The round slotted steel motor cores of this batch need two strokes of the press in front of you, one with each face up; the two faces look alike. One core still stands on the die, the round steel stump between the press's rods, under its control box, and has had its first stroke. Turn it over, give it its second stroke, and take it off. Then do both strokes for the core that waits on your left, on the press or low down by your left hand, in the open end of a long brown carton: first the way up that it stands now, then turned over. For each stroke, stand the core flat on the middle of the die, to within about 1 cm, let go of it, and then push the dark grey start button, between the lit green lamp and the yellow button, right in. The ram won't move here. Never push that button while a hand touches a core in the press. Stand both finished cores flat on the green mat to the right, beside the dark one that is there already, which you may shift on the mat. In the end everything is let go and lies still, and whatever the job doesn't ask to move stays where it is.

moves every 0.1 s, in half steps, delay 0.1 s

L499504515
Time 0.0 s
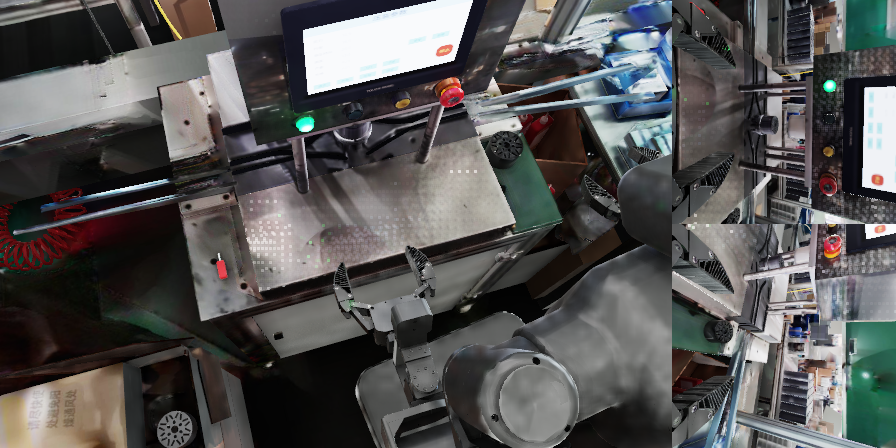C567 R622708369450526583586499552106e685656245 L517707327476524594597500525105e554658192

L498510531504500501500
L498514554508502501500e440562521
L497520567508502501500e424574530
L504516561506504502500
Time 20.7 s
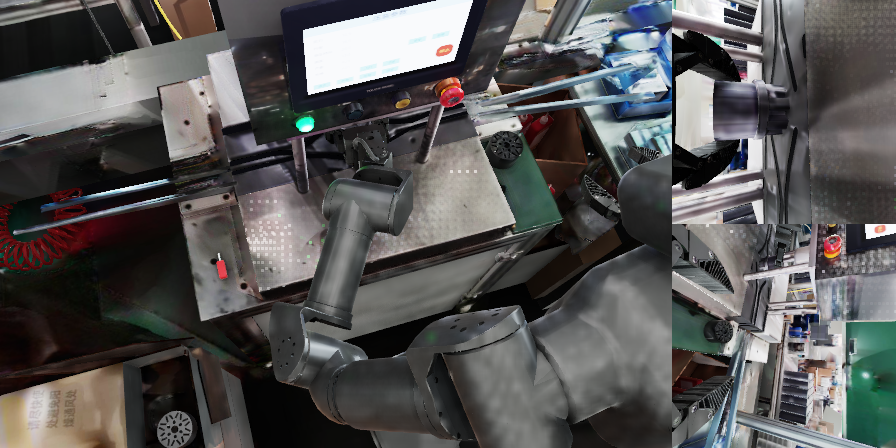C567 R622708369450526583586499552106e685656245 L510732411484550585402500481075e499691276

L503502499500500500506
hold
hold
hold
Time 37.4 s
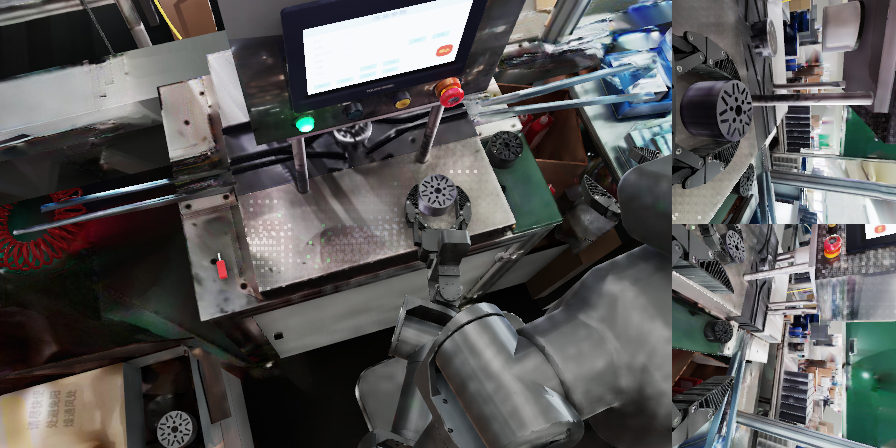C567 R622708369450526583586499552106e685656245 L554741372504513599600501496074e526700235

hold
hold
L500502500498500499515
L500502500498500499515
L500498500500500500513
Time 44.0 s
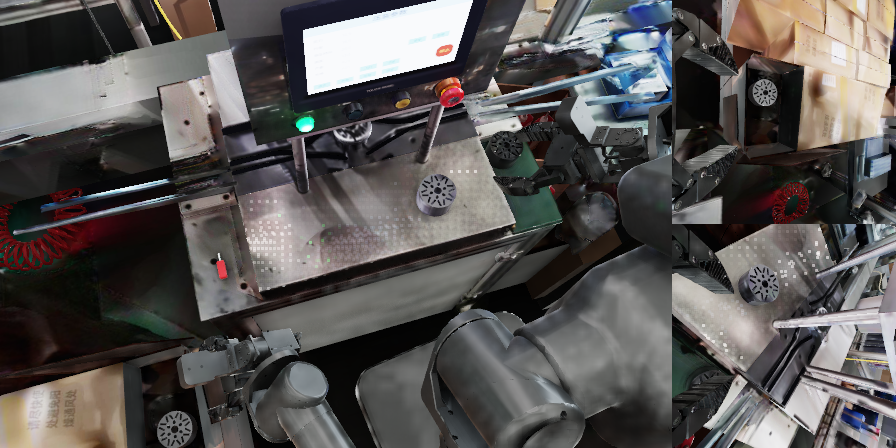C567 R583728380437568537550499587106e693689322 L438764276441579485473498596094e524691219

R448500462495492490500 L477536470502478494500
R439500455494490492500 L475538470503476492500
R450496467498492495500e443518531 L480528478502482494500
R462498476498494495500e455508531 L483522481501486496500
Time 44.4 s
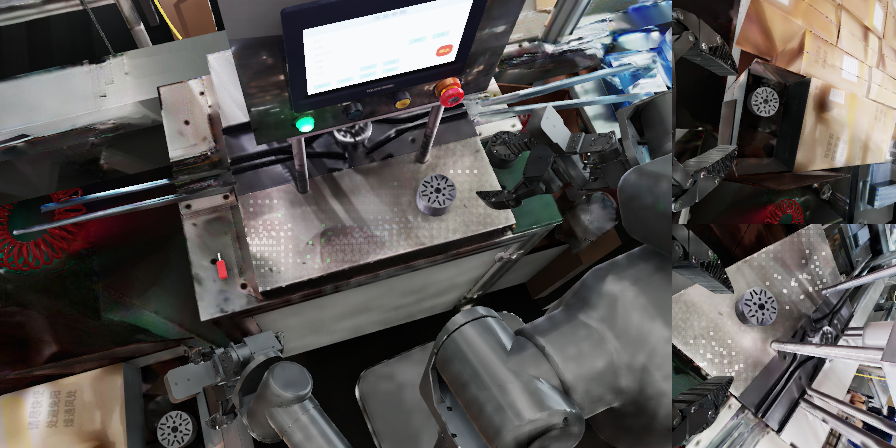C567 R572729371439574530544500590106e678697327 L433771271447582478459499591094e523694225

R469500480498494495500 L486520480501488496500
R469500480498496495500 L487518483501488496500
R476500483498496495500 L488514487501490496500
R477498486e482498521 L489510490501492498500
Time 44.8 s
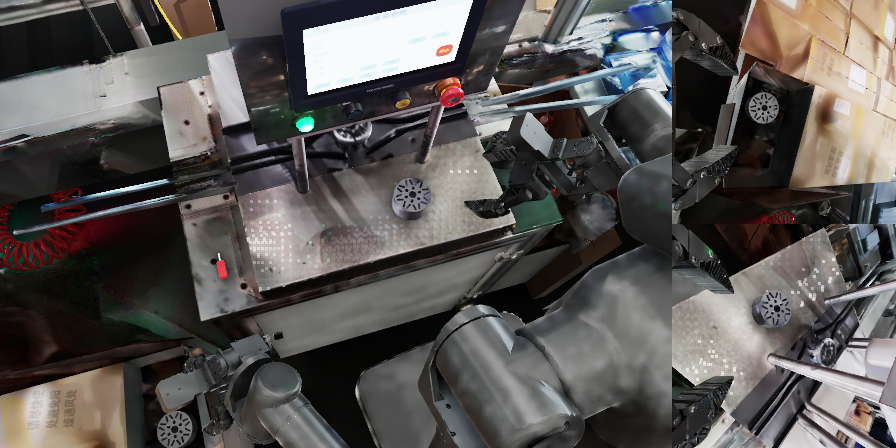C567 R568729368442577527541499591106e669699330 L431775268451583474453499588094e521696228

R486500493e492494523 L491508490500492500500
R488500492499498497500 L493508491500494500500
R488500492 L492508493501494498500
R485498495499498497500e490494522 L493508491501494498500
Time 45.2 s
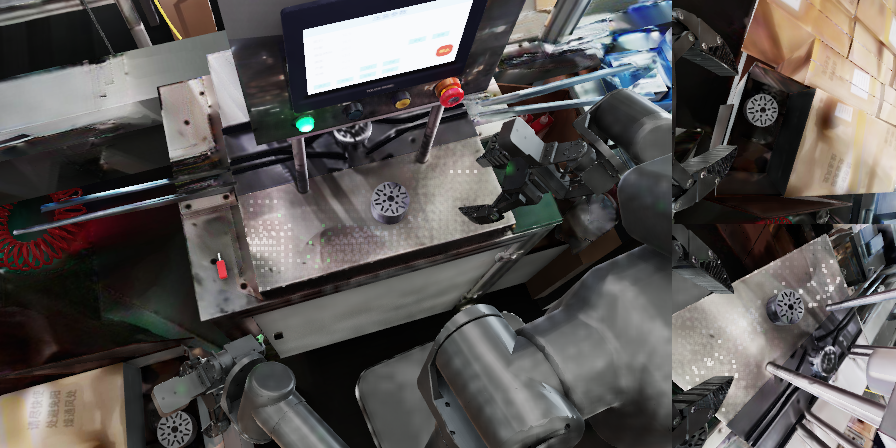C567 R564729364443578524539500592106e666699333 L430778266453584472448500586094e520696230

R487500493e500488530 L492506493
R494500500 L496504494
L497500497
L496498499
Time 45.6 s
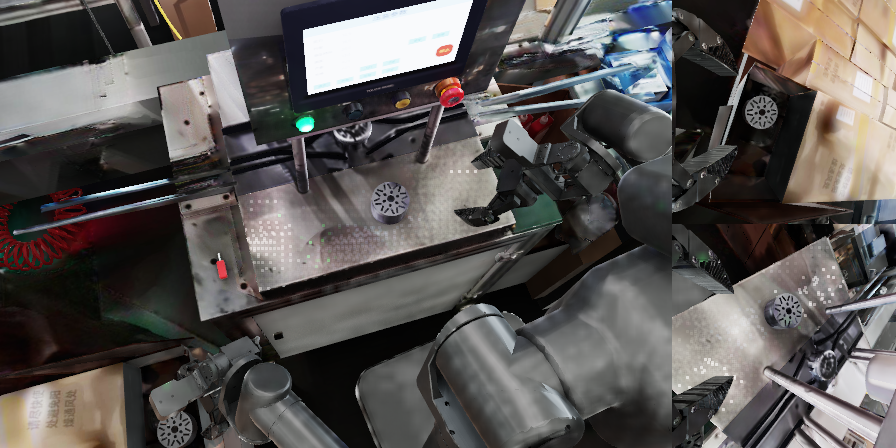C567 R562729363443579524539500592106e665698336 L429779265455584472447500585094e519696231

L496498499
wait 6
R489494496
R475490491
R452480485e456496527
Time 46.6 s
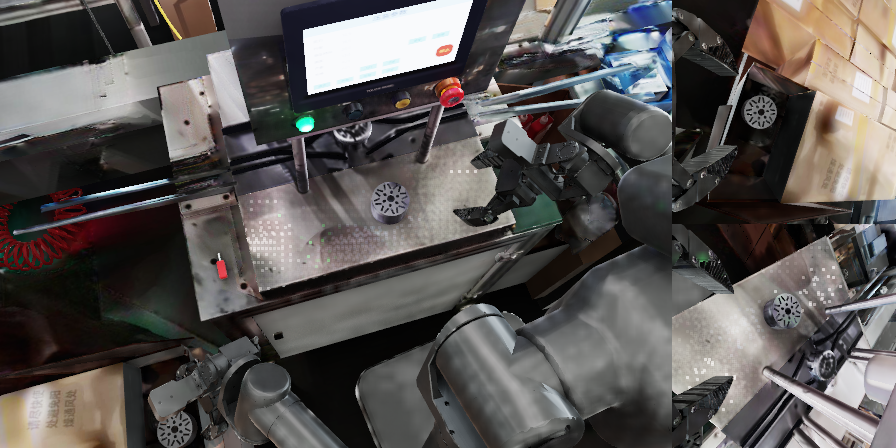C567 R561729363444579524539500592106e662698336 L429779265455584472447500585094e519696231

R439474481e450488540
R455480488
R452484485 L495510496
R441486486e456484535 L487522493
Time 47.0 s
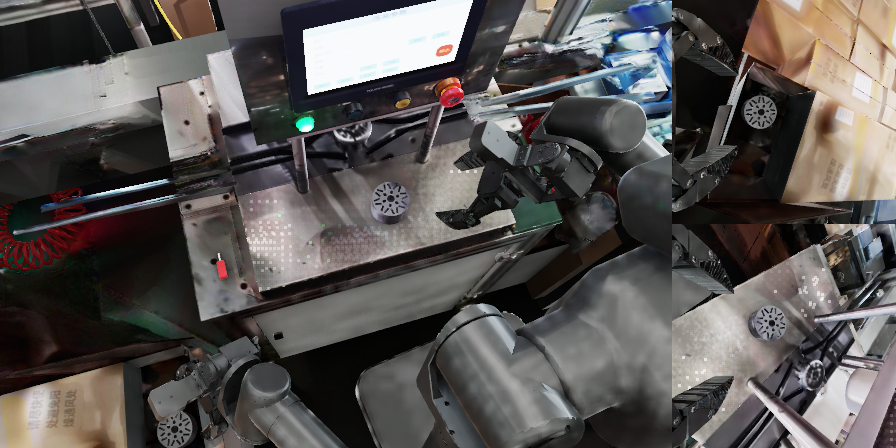C567 R552725360444579524539500592106e654697341 L429779265454584472447500585094e519697231

R435484481e457476542 L488524492498498499500
R449514501 L481538487
R454544511 L472554484
R460554511e493486519 L471556479
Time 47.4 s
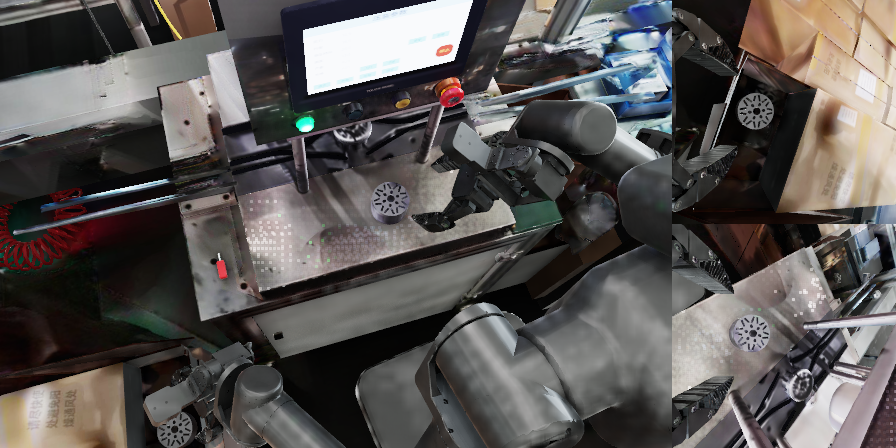C567 R541724359443579524539500592106e647695346 L425784264454584472446499584094e517697234

R463548508e498480529 L471556481499498497500
R469548516 L469560480
R469550515 L469562480
R481530506 L485538488
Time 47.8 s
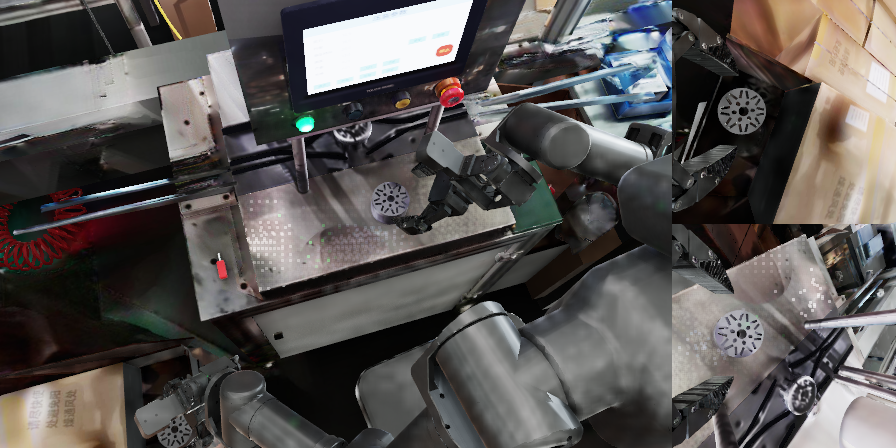C567 R533734361443579524539500592106e645693349 L418795259455585471445499584094e510697242

R482526504 L484534490
R473532510 L475544487
R480528508500498500483e491490514 L483534488498500499495
R489516502500498500483e495488515 L495518496498498499495
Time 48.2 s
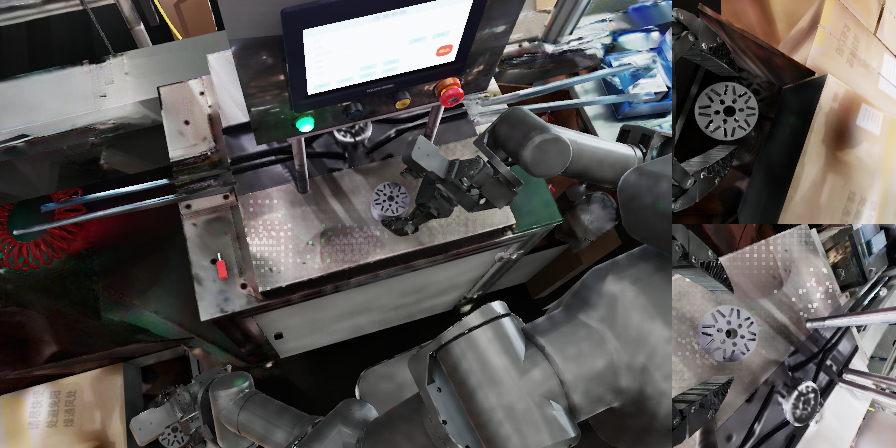C567 R529741363443579524539500592106e642692349 L413804256455585471445499584094e503695251

R496506505500500500460 L500508500500500500468
R499502502500500500465 L502502501500502500470
R500500500500500500475 L500500500498502499477
R502500501500500500487 L502502501498500499486
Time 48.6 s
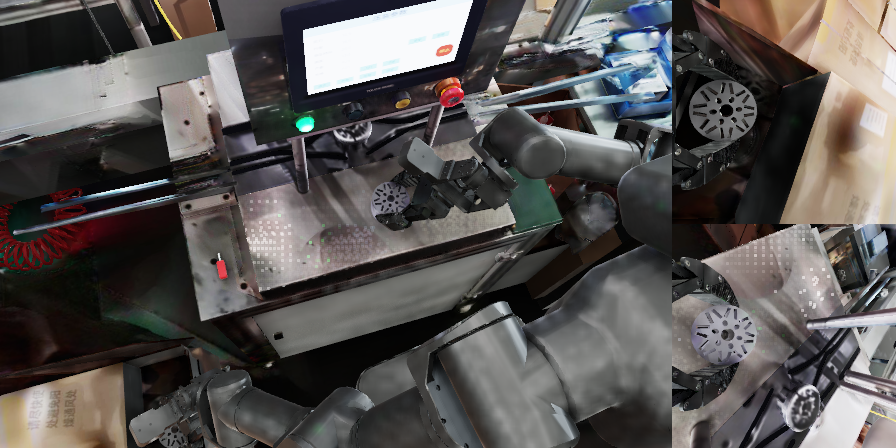C567 R527743364443579523538500593074e642691351 L413806256455585471445499583075e501694255

R500500500500500500487 L502500501498500499486
R500500500500500500487 L502500501500502500486
R497478503501500503490 L493478495497502501490
R492456506 L487454489
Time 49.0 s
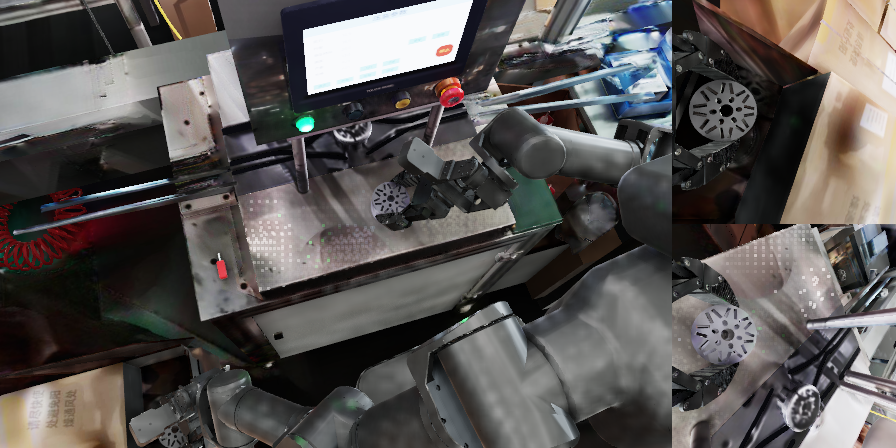C567 R528743363444579523538500593074e642691351 L413806256456585470445500583075e501694254

R515450518501502504490 L476430496
R535448534502504507490 L473420505500502506490
R532472528502504505490 L478446509500502506490
R538482524502510505490 L486452510
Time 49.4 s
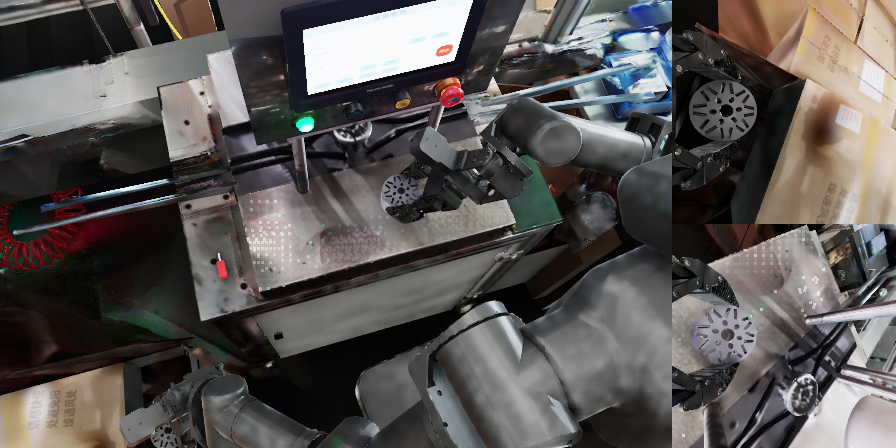C567 R532737365444579523538500593074e645690353 L412797255456585470445501583075e504695245

R548480519501514504490 L494444511
R564482529501516504490 L488430515
R538484524501510504490 L487450512
R539486520501512504490 L488462509
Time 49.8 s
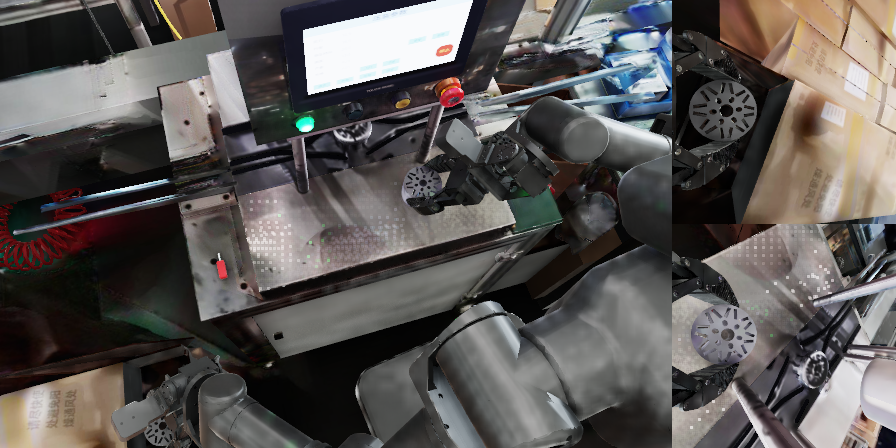C567 R544737370446579528545499589074e656690351 L411786257455584470445501583075e506694240

R551484522501516504490 L494464506
R566488530501520503490 L490460509
R541486523501514504490 L491470507
R539486520501512504490 L490482505
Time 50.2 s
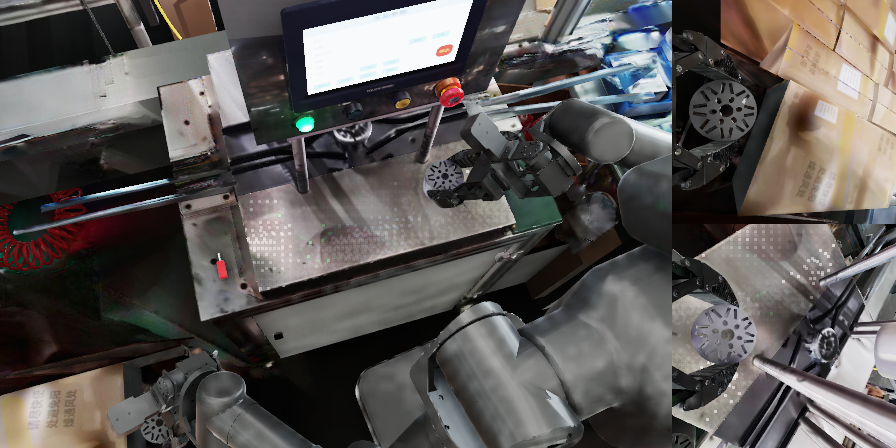C567 R554737373449579533553499585074e665690349 L412782258455584470445501583075e507693237

R553484523501516504490 L491488501
R568488530501520503490 L491488501
R543488522501514504490 L491488501
R541488521501512504490 L491490501
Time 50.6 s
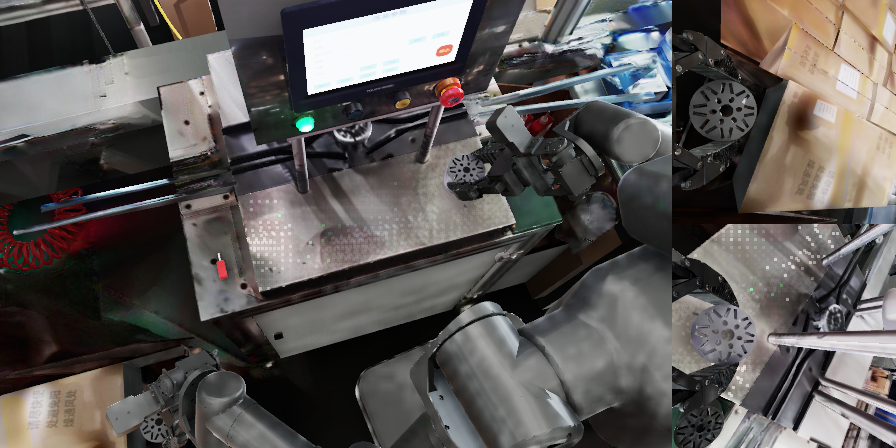C567 R566737377452579538562500579074e676688345 L412781259455584470445501584075e507693237

R553486525502516505490 L491490501
R570488531503520503490e555486471 L491490501
R546488520501514503490e536492477 L491490501
R543488522501514503490 L491490501
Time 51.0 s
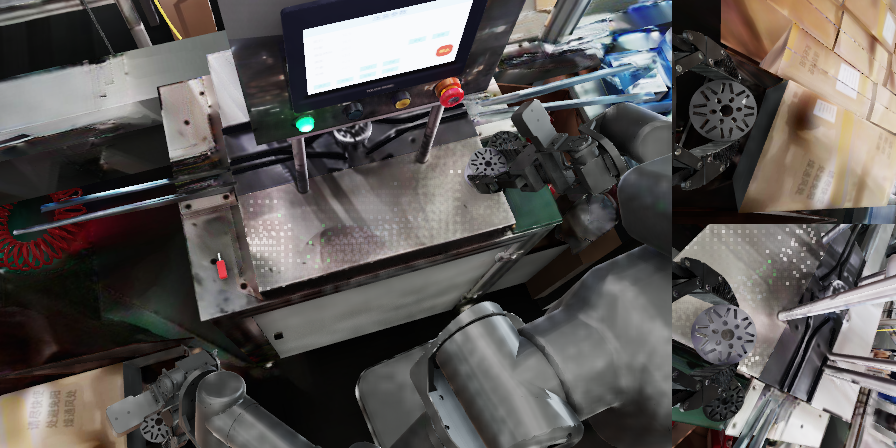C567 R578737380456579542569500572074e685686341 L412781259455584470445501584075e507693237

R552486527503516503490 L491490501
R569488533503518503490 L494492500
R545488522501512503490 L496496499
R546488520501512503490
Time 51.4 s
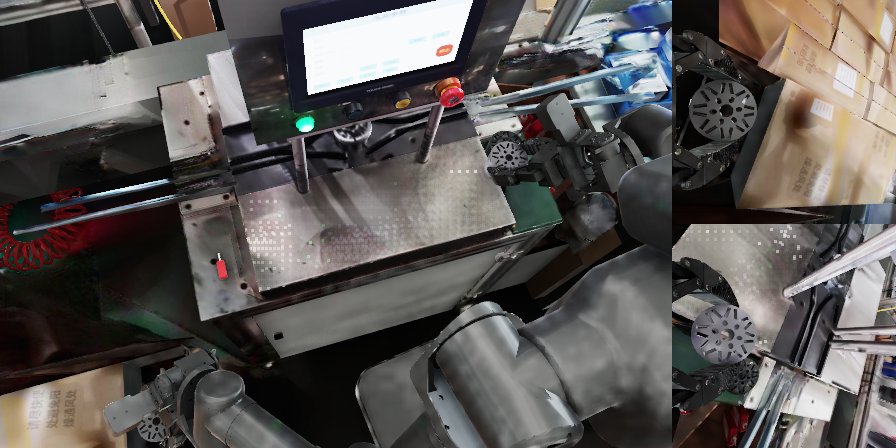C567 R589737384460579546576500565074e694681337 L411780259454584470445500584075e507693237

R553486523503516503490
R572488532504520501490
R545488522503512503490
R536510519503510503490
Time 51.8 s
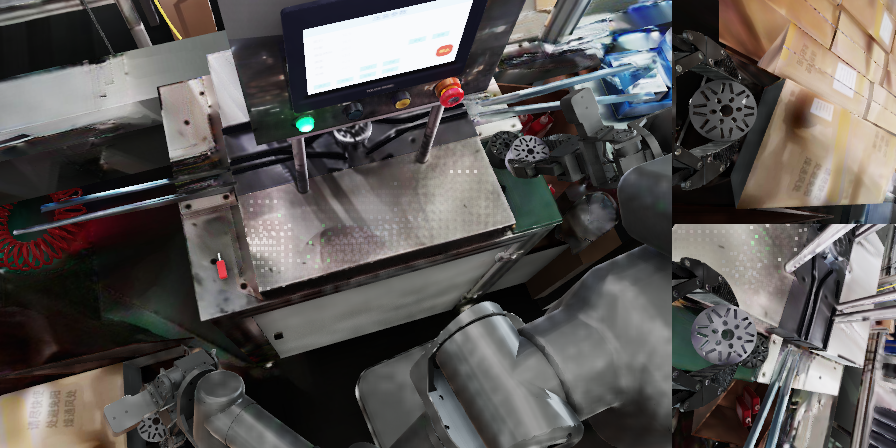C567 R600736387465579550582501557074e701675334 L411780259454584470445500584075e507693237

R538528520503512503490e518494473
R550540522502514501490
R528550516502508501490
R509554512
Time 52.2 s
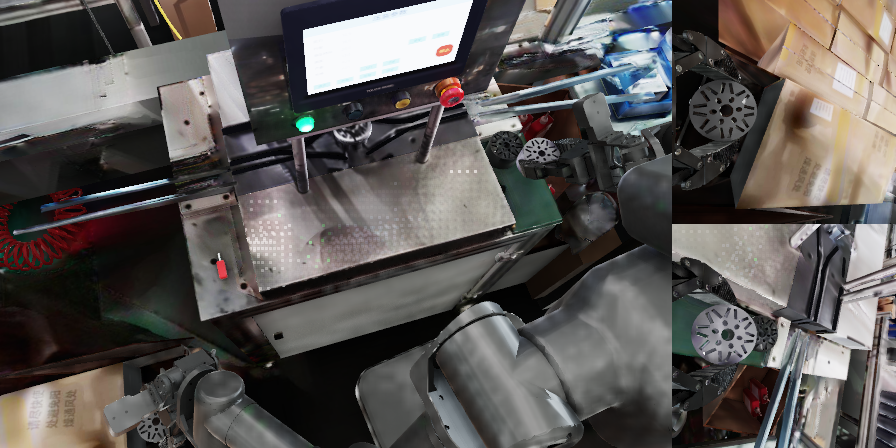C567 R608744390468579553586500551074e705673329 L411779259454584470445500584075e507693237

R495550502
R493532502
R493522508
R494518511
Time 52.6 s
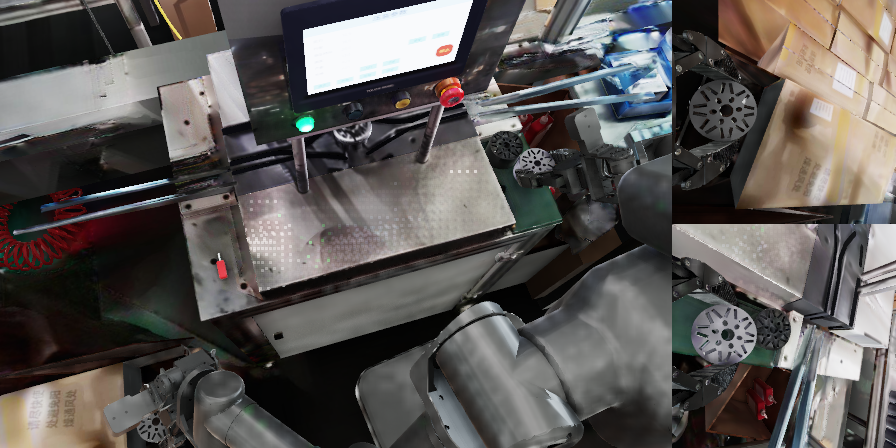C567 R609754390469579553586500551074e703677327 L411779259454584470445500584075e507693237

R495516509
R492508510
R492502510
R492498510
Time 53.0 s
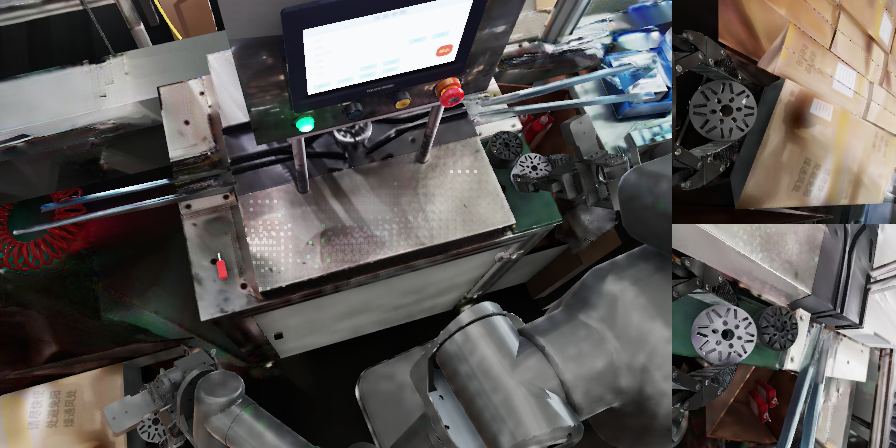C567 R610759390469579552586500551074e702679326 L411779259454584470445500584075e507693237

R494498511
R493498508
R494500504499502502490
R497500503
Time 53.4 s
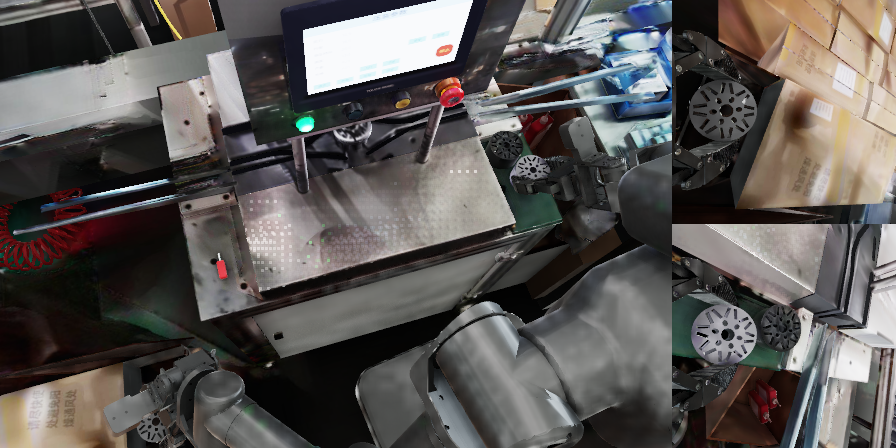C567 R610761390469579553586500550074e702679325 L411779259454584470445500584075e507693237

R497500503
R497498503
R497498503
R497498503
R497498503
R497498503
R497498503
R497498503
R497498503
R497498503
R497498503
R497498503
R497498503
R497498503499500502515 L508486507500504500490
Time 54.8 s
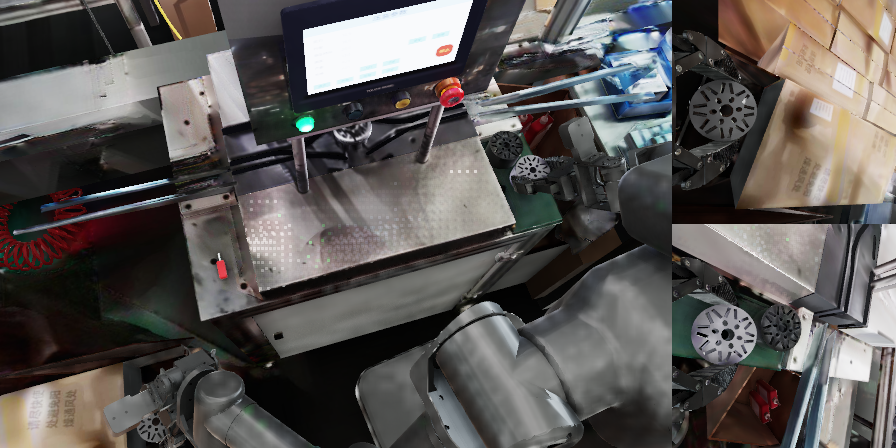C567 R610761390469579553587500550074e702680325 L411779259454584470445500584075e507693236

R497498503499500502515 L517472512500508500490
R497498503499500502513 L529456521501516498490
R497498503502500501506 L538448524501520498490
L535452521500518500490
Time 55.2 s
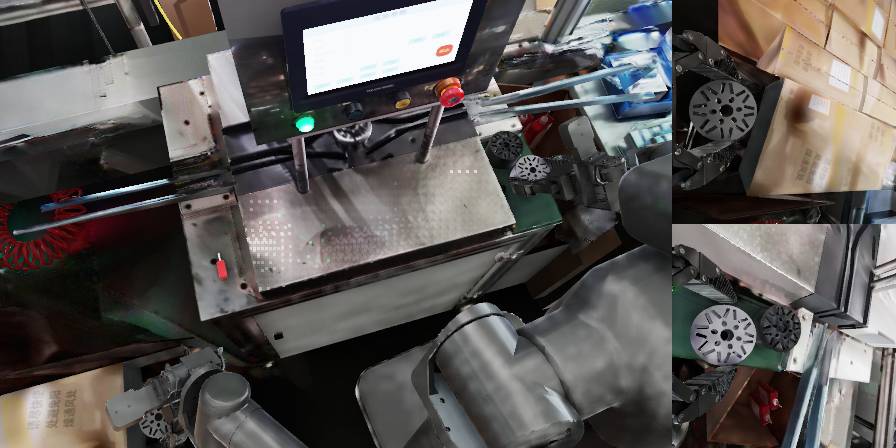C567 R609761390469579552587501550087e702680325 L414773261452584473452501587075e509692231

R500494500 L534452523503518499490
R501490498 L540448525501518498490
R500488500 L539440527500520500490
R501492503 L527462518501514498490
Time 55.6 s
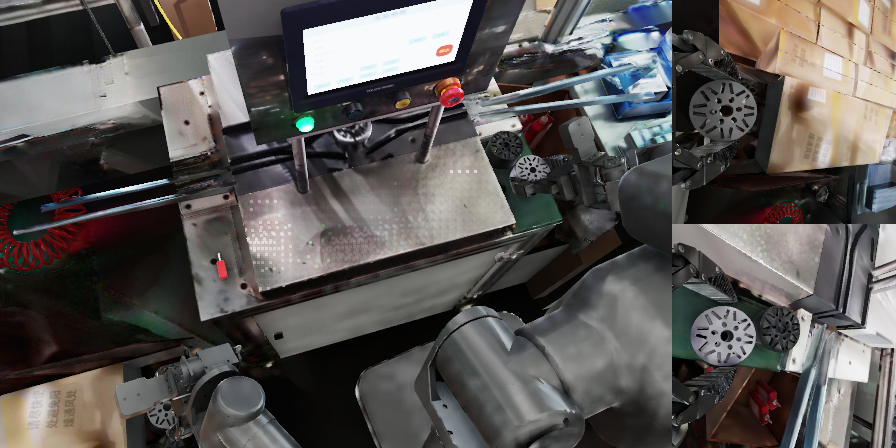C567 R609760390469579553587501550088e702679325 L421762266449584480463501593075e513689223

R502488501 L529466519501514498490
R503482499 L538458524501518498490
R503478499 L544446537503524499490
R503484499 L531464521500516500490
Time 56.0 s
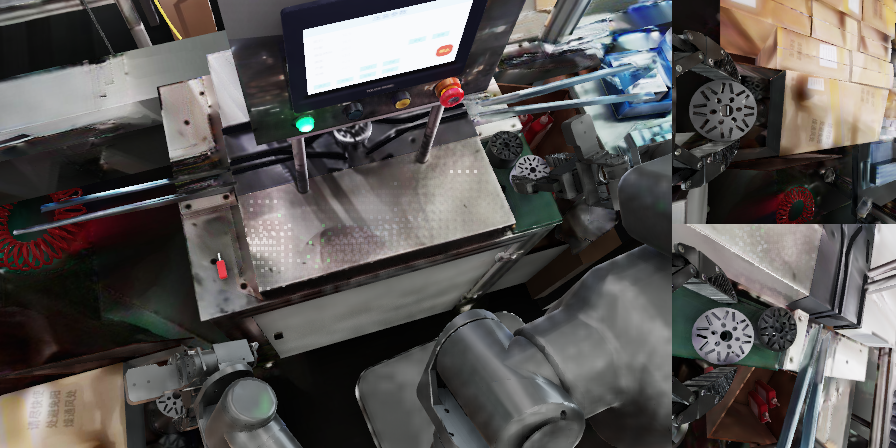C567 R609758389469579553587501550088e702678325 L426755270448584485473500596075e515686218

R503480499 L532470522500516500490
R503474497 L542466530500520500490
R503468497 L551458541501524498490
R503478499 L535472527501516498490
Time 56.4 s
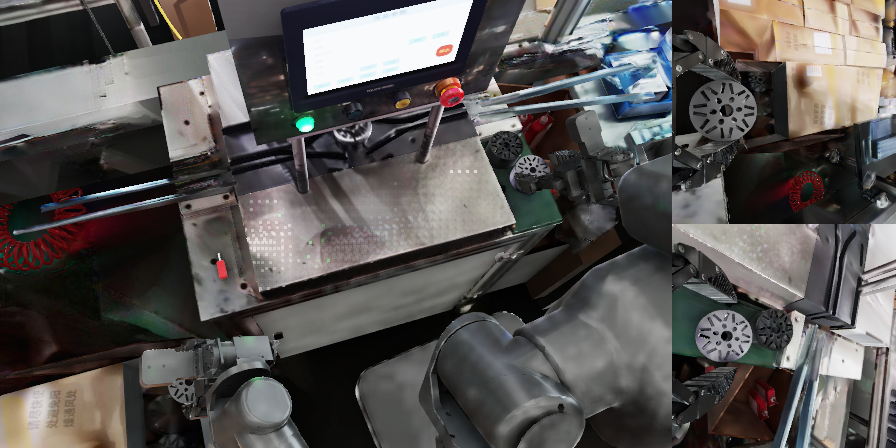C567 R610753389469579553587501550088e704676326 L435746277447584493488500599075e516683213

R503478499500500500518 L534476529500516500490
R503472497500500500518 L544474537500520500490e493478483
R503464497500498500514 L557470550501526498490e488474481
R503476497500498500507 L542484532501518498490
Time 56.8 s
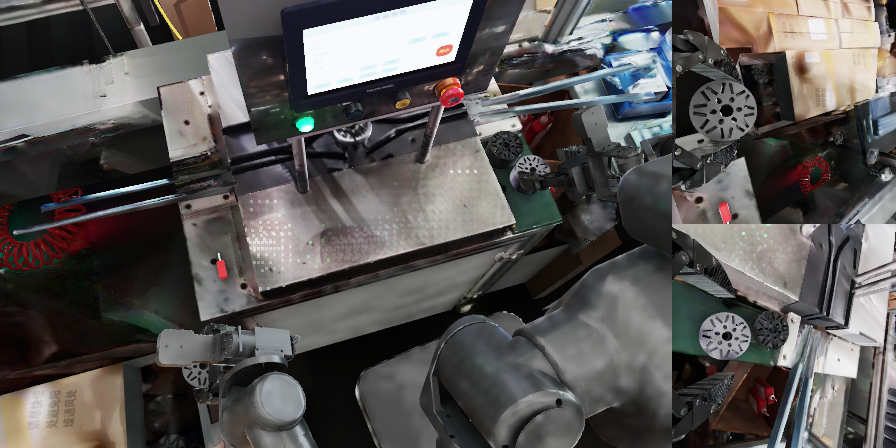C567 R610749388469579552587501550102e706674327 L442740283446584500501500600075e516679210

R504480501 L542490532501516498490
R503480497 L549488541499520497490
R503474499 L562484554499526497490
R503482499 L542490536500518500490e485484495
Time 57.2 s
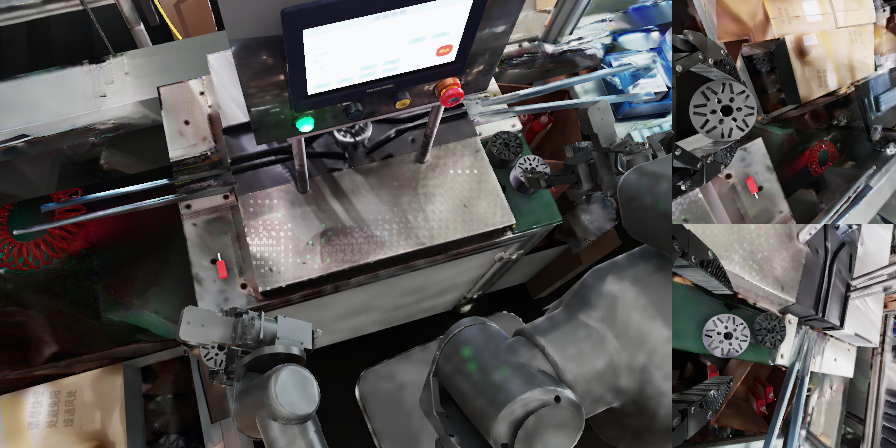C567 R611745387469579552586501550106e707671328 L450737291447584507514500599075e514677209

R502486501 L543492534501518498490e482482496
R500486500e501500496 L551490541499522497490
R500484500 L562486554501526498490
R500488500 L542492536501516498490
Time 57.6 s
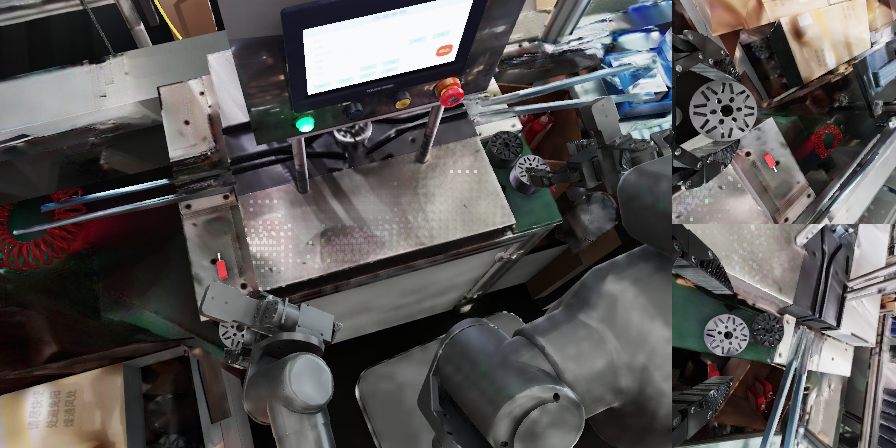C567 R611742387469579552586501550106e708670328 L459734299449584515528500596075e510674209

R500494500 L542492536500516500490
L550490543500522500490e469486510
L563486556501526498490e459482513
L543494534501516498490
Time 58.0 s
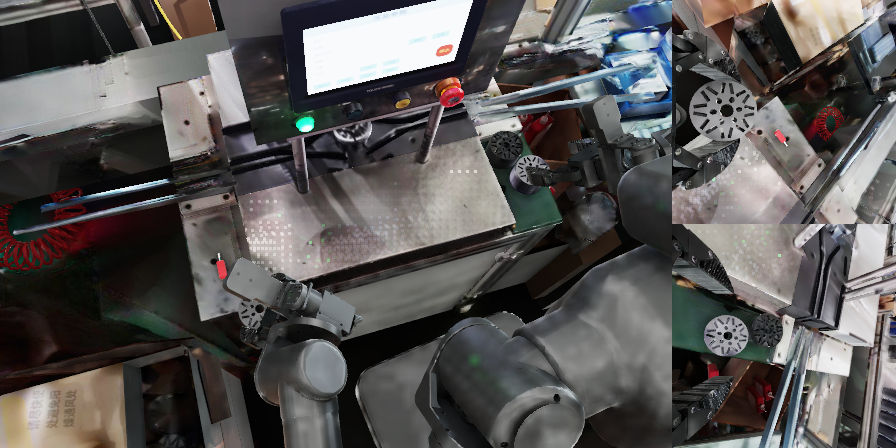C567 R611741387468579552586501550106e708669328 L467732307450584522541501591075e506673210

L545498535501518498490
L550494543501522498490
L561490556501526498490
L542494536501516498490e464488523
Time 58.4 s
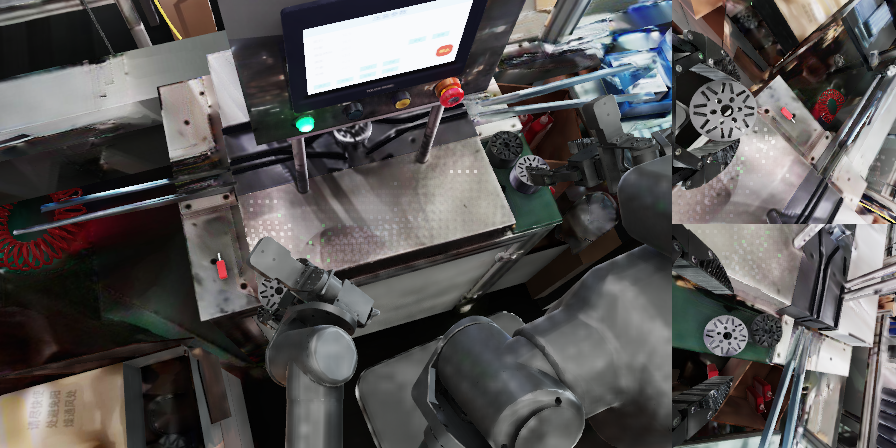C567 R611741387468579552586501550106e708669328 L476731315454584528553500585075e500672214

L544498537501518498490e462486525
L553500542498522499490
L566498553501526498490
L544498537501518498490
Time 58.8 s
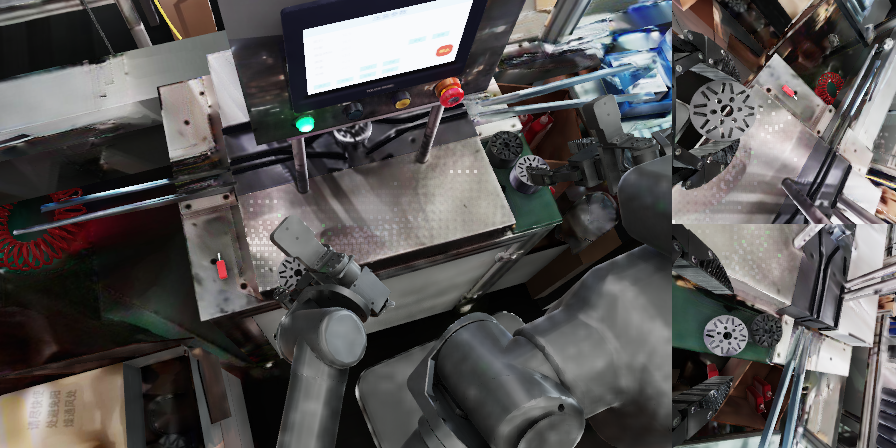C567 R611741387468579552586501550106e708669328 L483730322458584533562501578075e494670219

L544500537501518498490e471496534
L552502544501522498490e467498546
L562502552501526498490
L541502534499516497490
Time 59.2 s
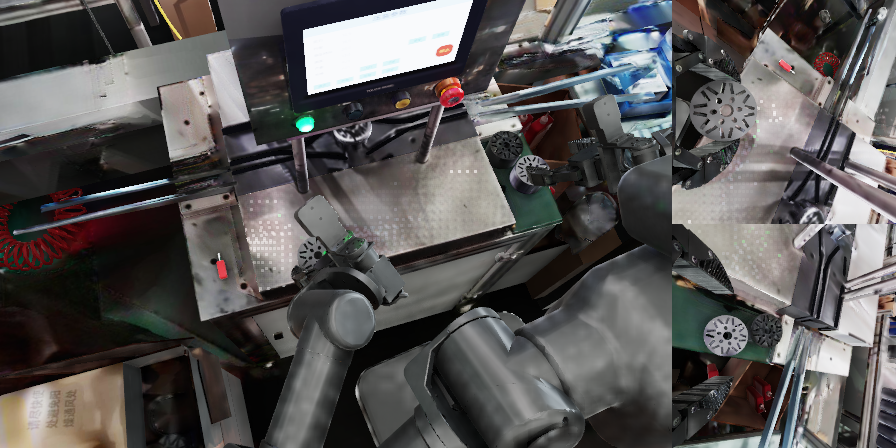C567 R611741387468579552586501550106e708669328 L492730330463584539573500569075e488670227

L540502536501516498490
L550504545500522500490
L564504554501526498490e494528559
L542500538501516498490e493514544
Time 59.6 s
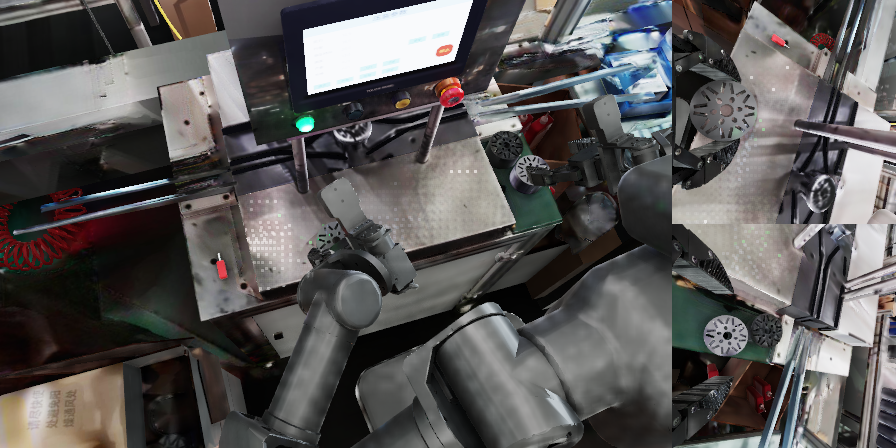C567 R611741387468579552586501550106e708669328 L502731339470585544583501556075e486675236

L542506536501516498490
L552514544500520500490
L560514551501522498490
L545530539501514498490
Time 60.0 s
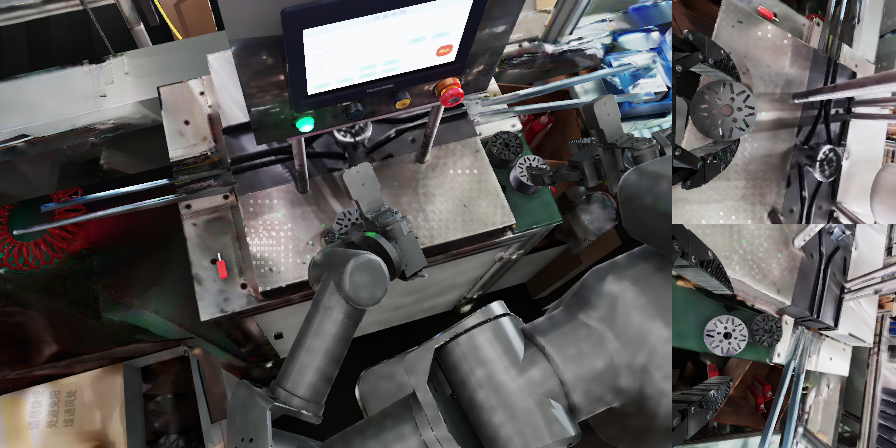C567 R611741387468579552586501550106e708669328 L511733347475585547589501545075e487679245

L529546525501506498490
L520538509
L516524503
L511520504
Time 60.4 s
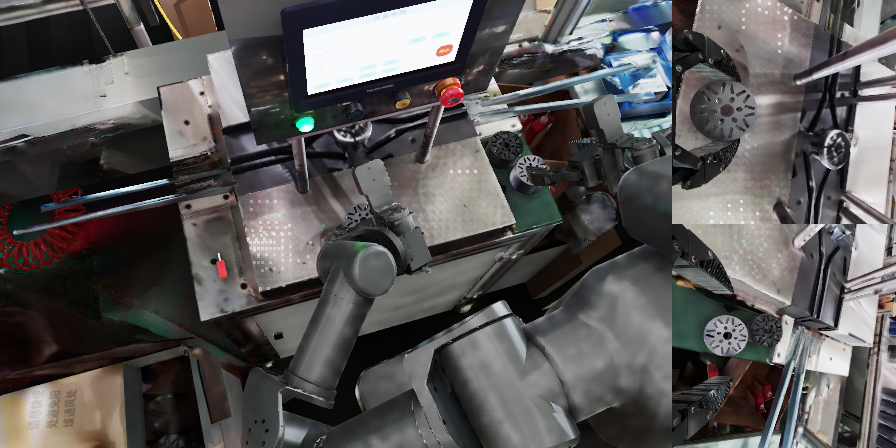C567 R611741387468579552586501550106e708669328 L515740352477585548591501542075e490684249

L510520501e499500502
L513516500e497498501
L509512499
L509510499
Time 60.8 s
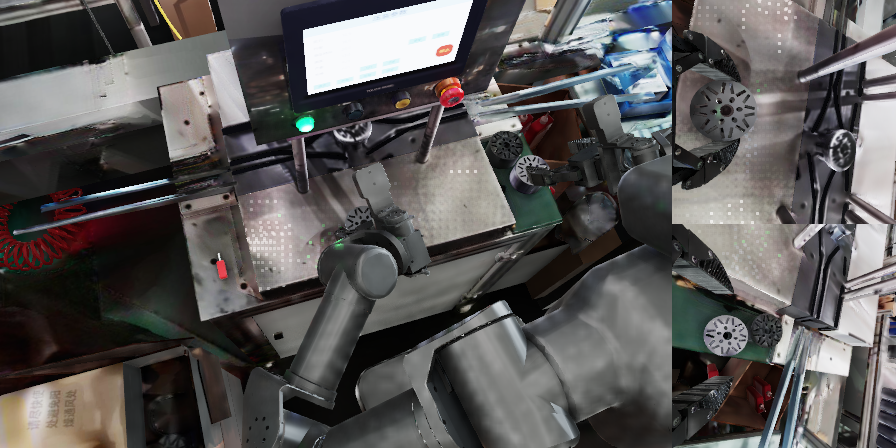C567 R611741387468579552586501550106e708669328 L515743352478584549591500542075e490684249

L511516493497502497490
L512520489494502498490
L512520489494502498515
L512518489495502496515
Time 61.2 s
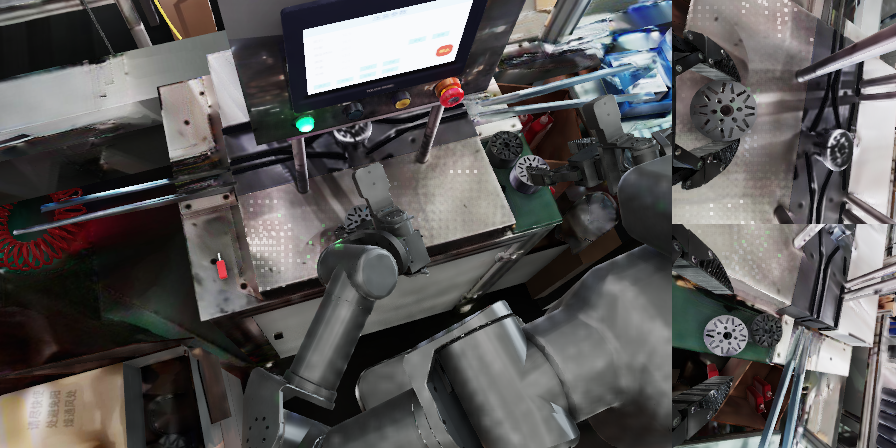C567 R611741387468579552586501550106e708669328 L515743352477584549591500542075e490684249

L514516490495502496512
L512510491496502499505
L511508493
L513508494
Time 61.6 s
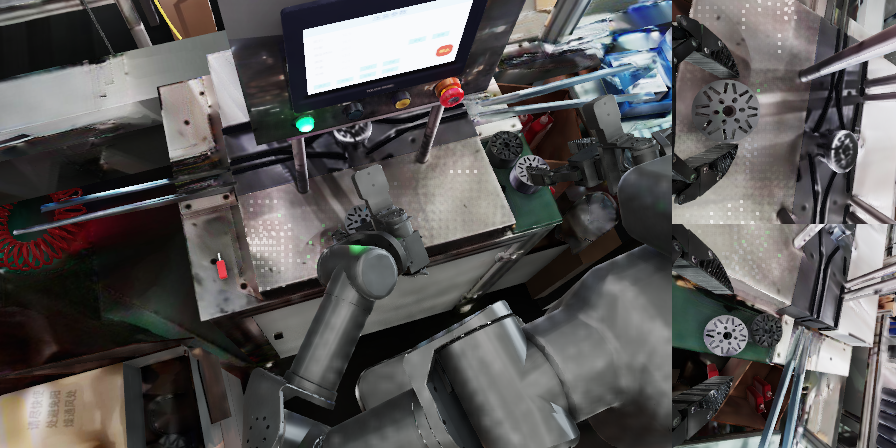C567 R611741387468579552586501550106e708669328 L515744352478585548591500542089e490684249

L513508494
L513508494
L512504496510506501500
L511502500521508505500
L513504494527510507500
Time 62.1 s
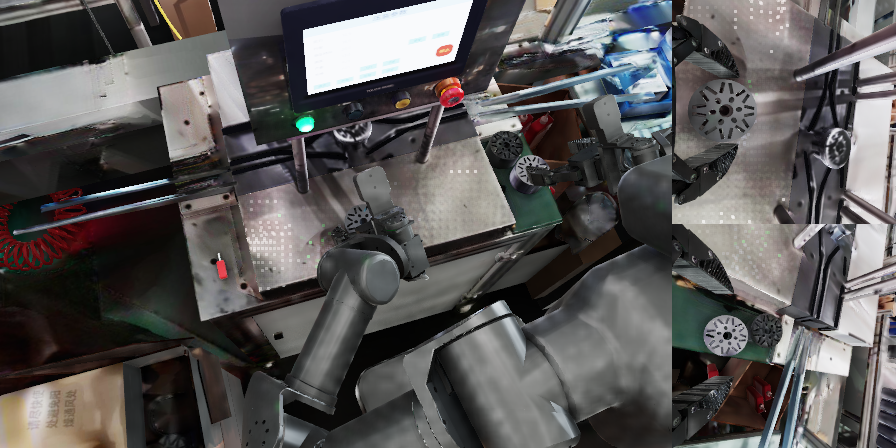C567 R611741387468579552586501550106e708669328 L514743353476580554592500540089e490683246

L515504495530510506500
L517508489529510508500
L515510488529510508500
L515514486527510507500
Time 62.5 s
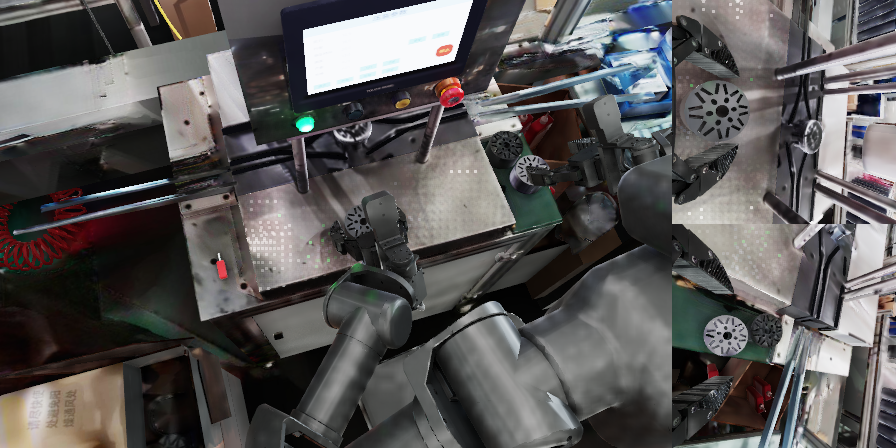C567 R611741387468579552586501550106e708669328 L514740355475561575594498533089e491680236

L512520485527510507500
L513522488527510507500
L511526487527508507500
L510524489527508507500e546528478
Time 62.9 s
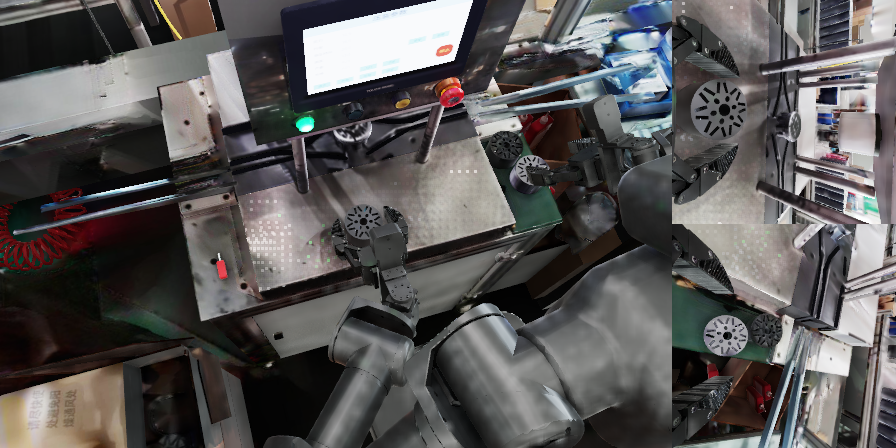C567 R611741387468579552586501550106e708669328 L514739356477542588596498527089e493679230

L508524490527508507500
L503522492525506507500
L502520494523506506500
L504520495512502502500
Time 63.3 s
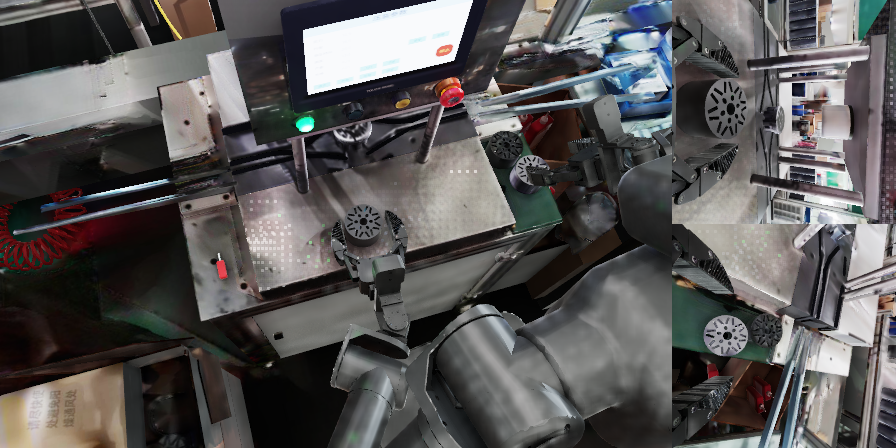C567 R611741387468579552586501550106e708669328 L515739356481519596598500520089e501685227

L502520494
L506512496
L508512496
L508512496
